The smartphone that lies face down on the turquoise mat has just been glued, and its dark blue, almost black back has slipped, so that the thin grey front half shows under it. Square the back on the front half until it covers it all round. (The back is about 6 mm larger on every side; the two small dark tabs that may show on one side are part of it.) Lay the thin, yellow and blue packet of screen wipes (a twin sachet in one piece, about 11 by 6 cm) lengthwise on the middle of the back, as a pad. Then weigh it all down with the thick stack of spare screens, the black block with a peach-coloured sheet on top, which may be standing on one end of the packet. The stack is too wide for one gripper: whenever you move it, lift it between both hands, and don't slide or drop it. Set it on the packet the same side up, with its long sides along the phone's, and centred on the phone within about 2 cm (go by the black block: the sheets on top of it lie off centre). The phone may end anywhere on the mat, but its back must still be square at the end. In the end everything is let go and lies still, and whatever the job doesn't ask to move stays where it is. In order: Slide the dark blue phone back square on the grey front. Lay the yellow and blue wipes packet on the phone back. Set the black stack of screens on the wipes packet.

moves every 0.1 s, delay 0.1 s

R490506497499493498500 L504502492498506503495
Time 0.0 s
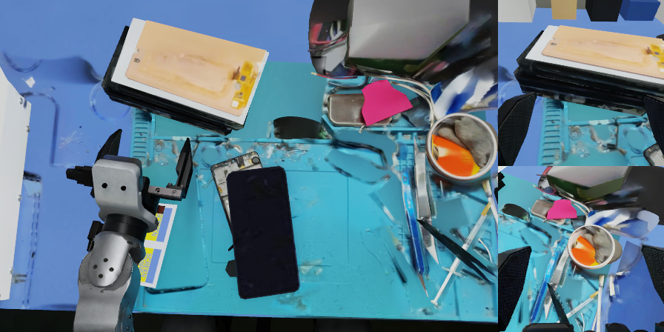C580 R564632266466560572593509536083e568630205 L464656283516532593599495485082e453647196

R480512494499487497500 L508503485495513505495
R463522488498475493500 L515505473491524509488
R451528484498467491500 L520507464489530511490
R444531482498462490500e500498485 L522508458487534513486
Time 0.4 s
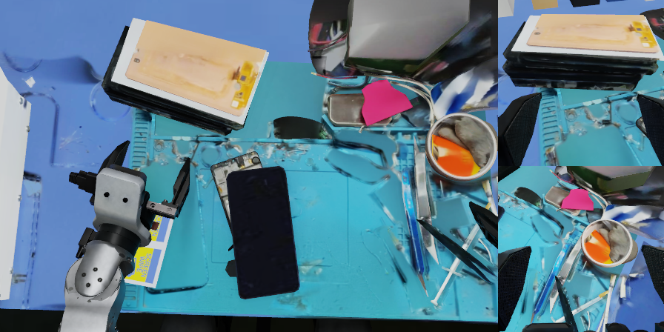C580 R556638264457564564586506551083e567631203 L466658277529541587594503467072e447644194

R442531481498460490500e505492491 L523507457487535513490
R441531481498460491494 L523508457486535513486
R441532481498460492494 L522509456486534513490
R442533480497461491495 L521510455485534513486
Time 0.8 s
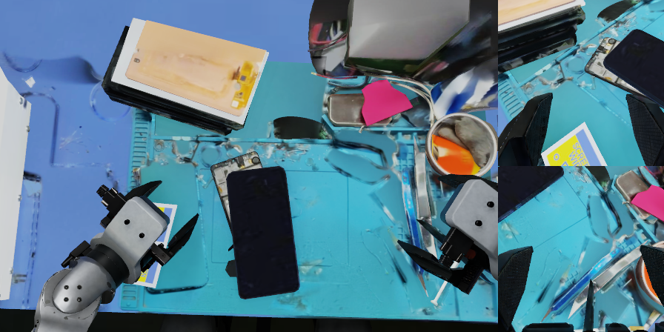C580 R537650258441572537553501584079e567630201 L472660262552560561570511429054e433637194

R445534479497462490500 L520510455485534513490
R448537478496463490500 L519512456485534513486
R450540477495464490500 L518514457485533514490
R465536482496474493500 L515520471488525511495
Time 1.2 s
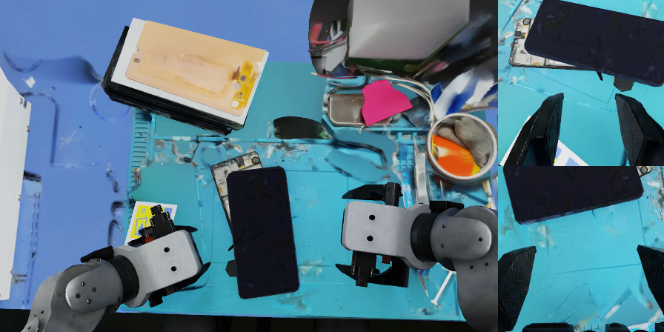C580 R517660253440579506510499600076e567630211 L479662247560576525531506405037e425631203

R479531487497484495500 L511525483491516508500
R491518493499493498500 L503520493494506505500
R495506499501497499500 L499511497497502503500
R497500501 L497504501
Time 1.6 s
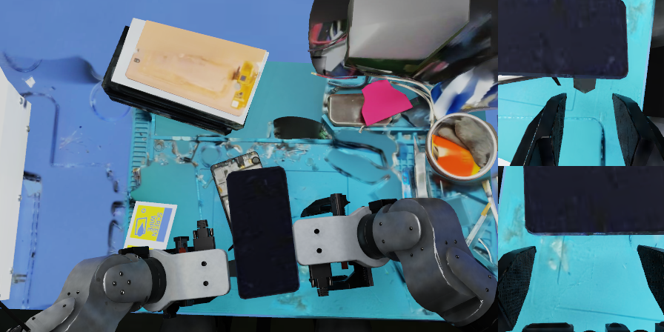C580 R510670249444583492491504600076e564632218 L484668241557582505511499401034e424630212

R497498502 L497502503
R497498502 L497501504
R498497502 L497500504
R498498502 L497500505
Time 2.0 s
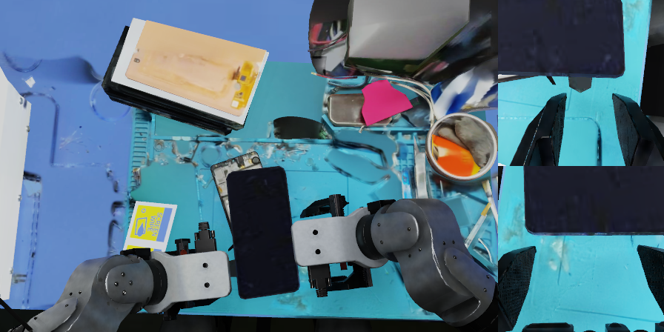C580 R510670249445583492491504600076e564632218 L484669240557582504511498401034e424631212

R498498502 L497500505
R498497502 L496500504
R498497502 L496501504
R498497502 L496501504
R498497502 L496500504
R498498502 L496500504
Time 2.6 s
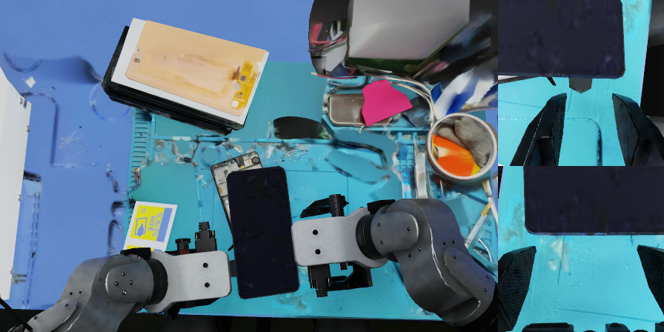C580 R510670249445583492491504600076e564633218 L484669240557582504511498401034e424631212

R498498502 L496500504
R498498502 L496500504
R498498502 L496500504
R498498502 L496500504
R498498501 L497500504
R498498501 L498501503
R498498501 L498501502
R499499501 L499501502
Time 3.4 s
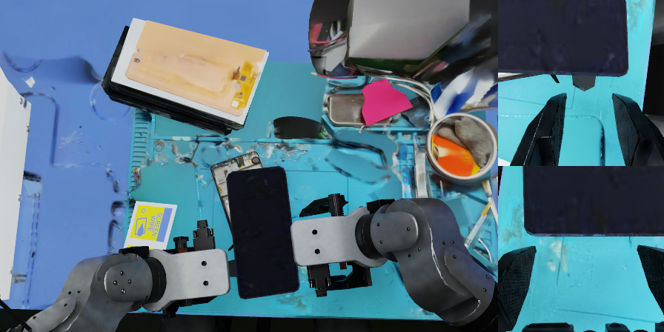C580 R510670249445583492491503600076e564633218 L483669241556582505511498401034e424631212

R499499501 L499500501
R499499501
R499499501
R499499501
R500504501 L500505501
R500508502 L501510502
R499512501 L503513501
R497513500 L505513501
R495509498 L509509501
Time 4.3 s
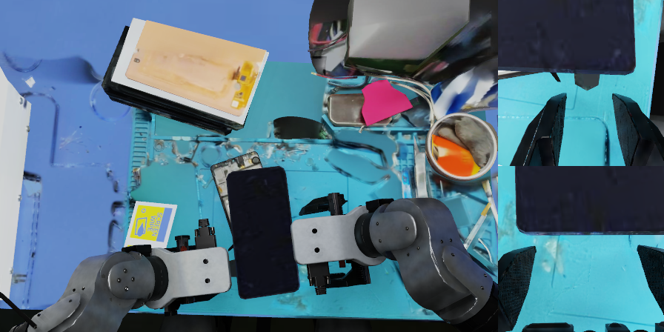C580 R510673250444583493491502600076e563633218 L484672241556583505511498401034e425631212

R495506498 L512506502
R492501497500499502500 L513501501
R491499496499498503500 L513499499500501499500
R490498497499497503500 L511497499501501498500
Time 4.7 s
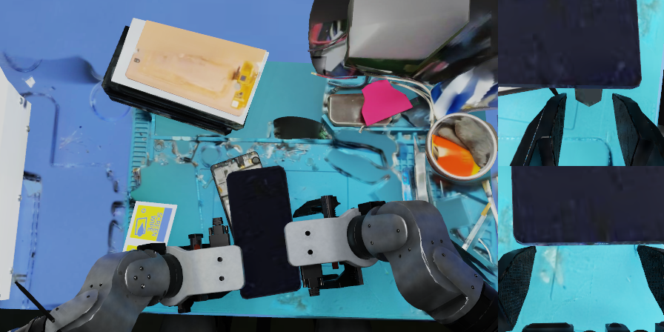C580 R508674249444582493490502600076e562634218 L487673242556583505511498401034e427634214

R489498497499495503500 L512495500501500496500
R488498502500492503500 L510495503501496496500
R487498507500489503500 L509495506502493496500
R486498510500487503500 L508495509503491496500
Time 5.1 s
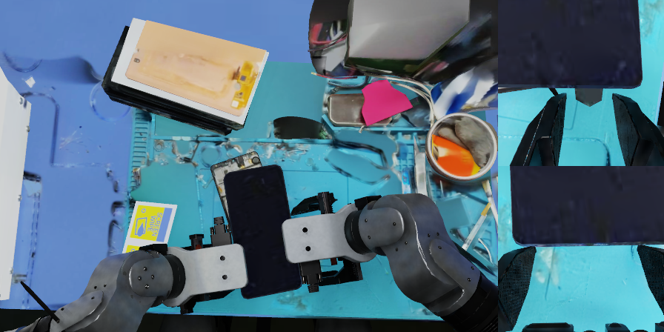C580 R507675250445583490486503599076e561634220 L487674242554584506515497401034e429635214

R485498511499486503500 L507494512503490496500
R485498507499487504500 L507494511503491496500
R486499505498489504500 L507494510503492497500
R488498502499492504500 L507494509503495497500
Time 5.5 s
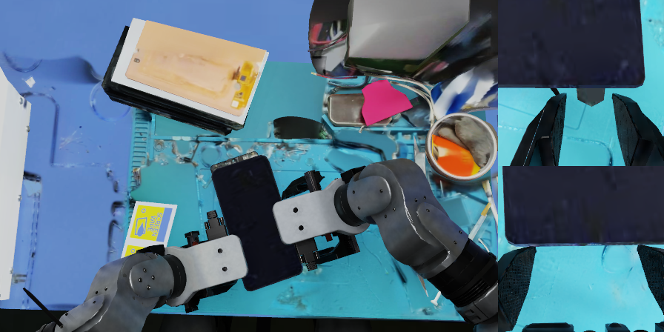C580 R506675256448583483473502596076e558633228 L487674244553584513528497404034e431637213

R488498500498494504500 L507494509504497497500
R489497497499496504500e498496507 L507494508504498497500
R489497496499497504500e499497505 L507494507504499497500
R489496494499497504500 L507494506504500497500
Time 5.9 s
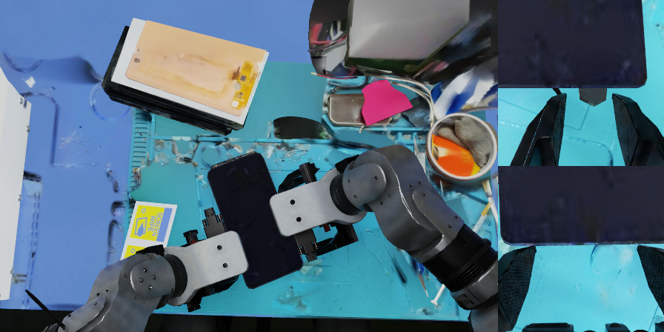C580 R505675258448583481468503595076e557632231 L487674245553584515532497405034e432638212

R490496494499497504500 L507494506504501497500
R490496494499497504500 L507494506504501497500
R490496494499498504500 L507494506504501497500
R490496494499498504500 L507494506504501497500
R490496495498498504500 L507494506504501497500
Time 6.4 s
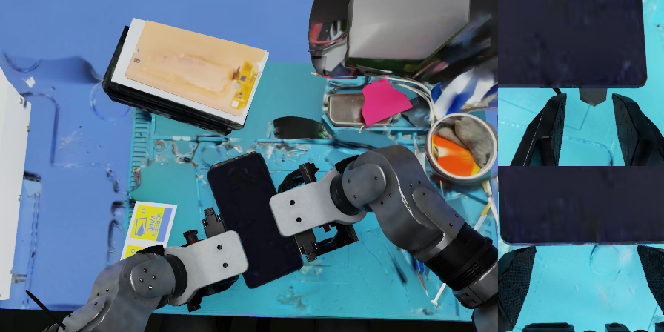C580 R505675258448584481469502595076e558632231 L487674245553584515532497405034e432638212

R490497495498497504500 L507494506504501497500
R490497494498497504500 L507494506504501497500
R490496494499497504500 L507494506504501497500
R490496494499497504500 L507494506504501497500
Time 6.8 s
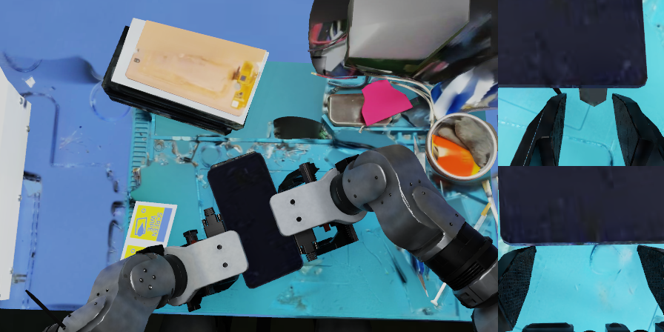C580 R505675258448583481468503595076e558632231 L487674245553584515532497405034e432638212

R490496494499497504500 L507494506504501497500
R488496496499498504500 L507493508504501497500
R486495498499498504500 L507493510504502496500
R485495499499499504500 L506493512504503497500
R485495500499499505500 L506493512504503496500
R486496498499498505500 L507493510504502496500
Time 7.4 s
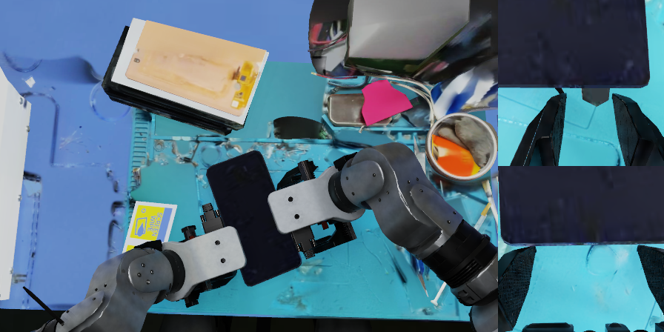C580 R505675258448583481469503595076e557632232 L486674246552584515531497405034e431638213

R487496498499498505500 L508493508505501496500
R487495497500498505500 L508493507505501497500
R487495496500498505500 L508493507505501497500
R487495496500497505500 L508493506504501497500
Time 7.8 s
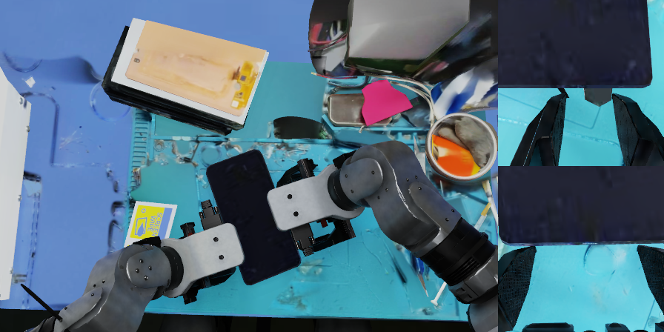C580 R505675259448583481470503595076e557632232 L486674247553584514531497405034e431638213

R487495496500497505500 L509493506504501496500
R487495496500497505500 L509493506504501496500
R487495496500497505500 L508493507504501497500
R487494498500498505500 L507493508504502497500
R486493499500499505500 L506493510504503497500
R486493499499499505500 L507493509504503496500
R487494498499499505500 L509493508504502496500
R487494497499498505500 L509493506504502496500
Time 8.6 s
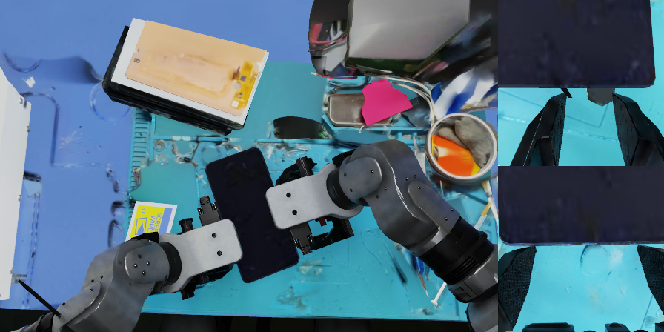C580 R504675259448583481470503595076e557632232 L485674248553584514530497405034e431637214

R488494497499498505500 L509493505504502496500
R488494496499498505500 L509493505504502496500
R488494496500498505500 L509493505504502496500
R488494497500498505500 L509494505504501496500
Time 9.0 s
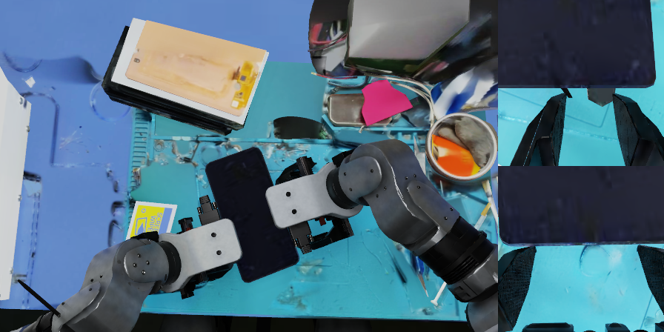C580 R504675259448583481471503596076e556632232 L485674249553584514530498405034e431637214

R488494496500498505500 L509493505504501496500
R493495499500499503500 L504496504503501498500
R499496503500501502500 L499498503502500500500
R503494504 L496496502
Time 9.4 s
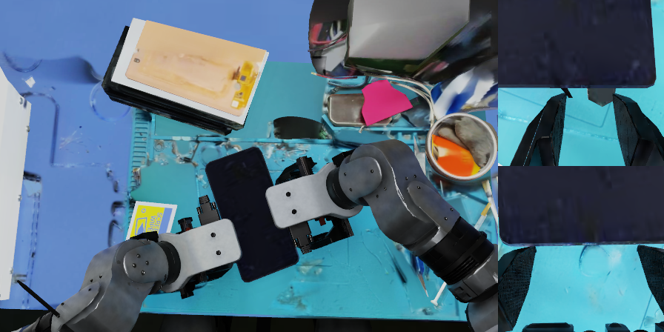C580 R504675260448583482471503596076e557632232 L485674249553584515530498405034e430637214

R505492505500501502500 L493494500501499500500
R511485506 L491488497
R512478506 L491482495
R503476519500506506482e506487509 L489485496501516501505
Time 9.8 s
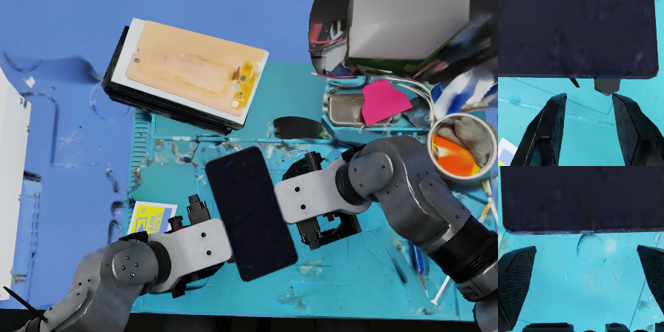C580 R507672261447583482472503596076e558630233 L482671249552584518531501405034e428634213

R493478533500512511482e498491512 L487491498504532504505
R490482541499517513460 L486496500505543506509
R490484542499519514460 L488498497505545505507
R490483544500520514461 L485500498505545506510
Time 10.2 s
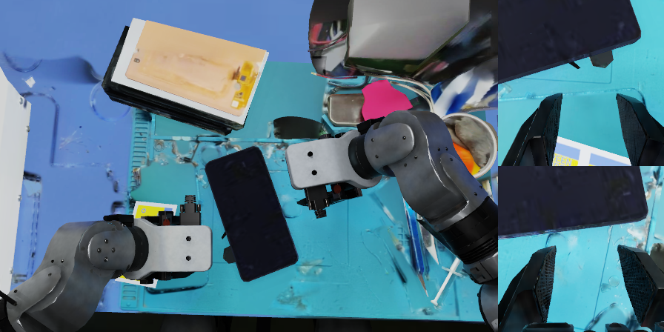C580 R506666272435576491488501599027e557628236 L476667249550586500487507401044e422625218

R491482545500520514479 L483500498506545507507
R491481546500519514494 L482500499506545508510
R492481545500519514500 L480500499506544508507
R487484539500519514500 L479500500506544508509
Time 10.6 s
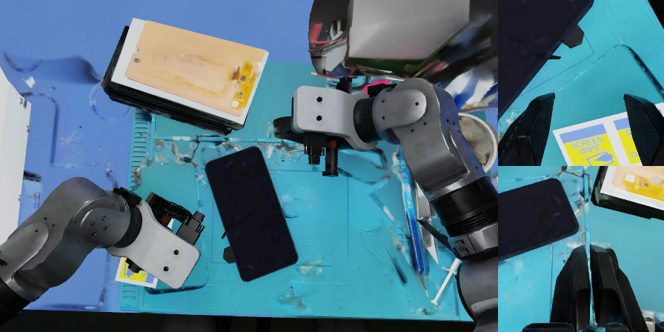C580 R503662286426567505508501600002e553628240 L471667249540590484442511419054e421620224

R482487534500518514500 L479499500506544508507
R481491523500514511500 L479499501506545508510e506487523
R483493515500511508500 L480499502506545508507e506485523
R490494508501506504500 L480501499505544508509
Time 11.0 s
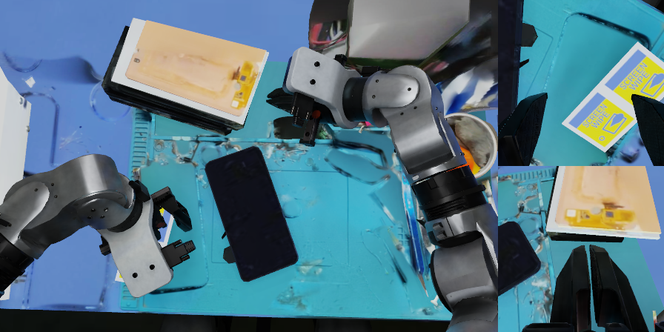C580 R498660295420556520527504596002e547629242 L464666251520595476407510464066e424618231

R494494504501502503500 L481503498504543508506
R497494503 L487507500504536506500
R497494502 L492511502504528505500
R496494502 L496509503503515503500e505496509
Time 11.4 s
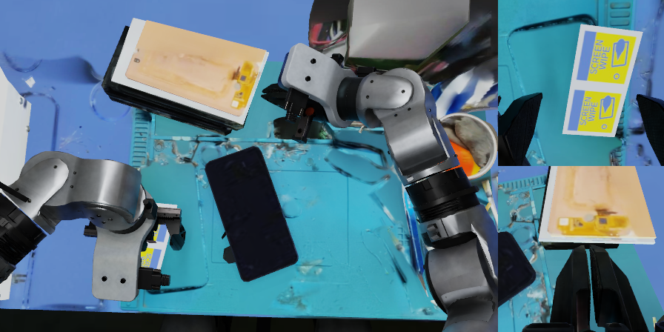C580 R497660297420555524531504595002e546630242 L459668250500597477401503513073e427616237

R496493502 L497503504502506502500e502492506
R496493502 L498500502
R496493502
R496493502 L502498503
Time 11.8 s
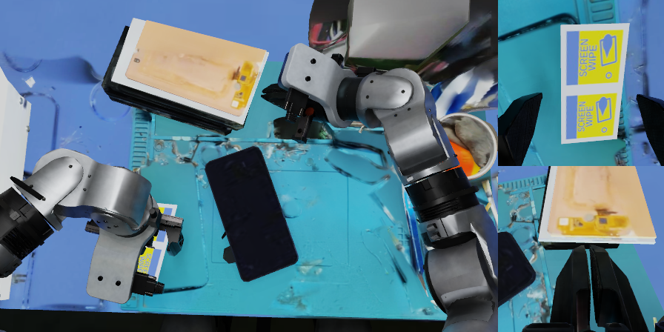C580 R497660297420555524531504595002e546630242 L457670250494598479403499523073e428616239

R497493502 L501498503
R497494502 L501498503
R497495501 L501498503
R497495501 L501498502
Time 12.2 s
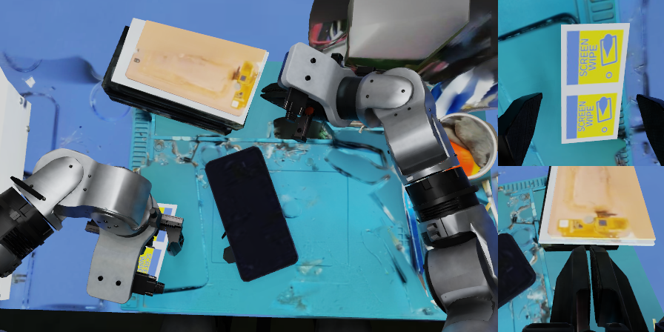C580 R496660297420555524531504595002e546630242 L457670250494598479403499523073e428616239

R497495501 L502498502
R497495501 L502498502
R497495501 L502498502
R497495501 L502498502
R497495501 L502498502
R497495501 L501498502
R497495501 L501499502
R497495501
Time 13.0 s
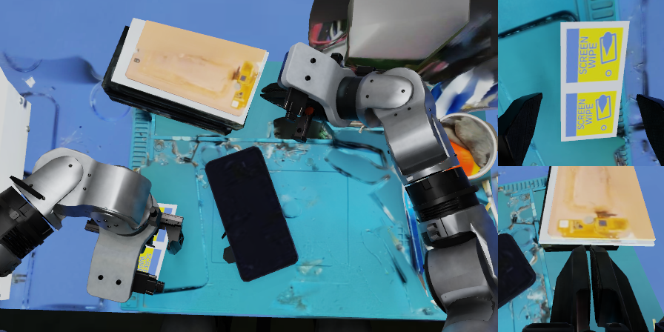C580 R496659297419554524531504595002e546630242 L457670251494598480403499523073e428615239

R498496501
R498496501 L502499500
R498496501 L502499501
R499497501 L502499500
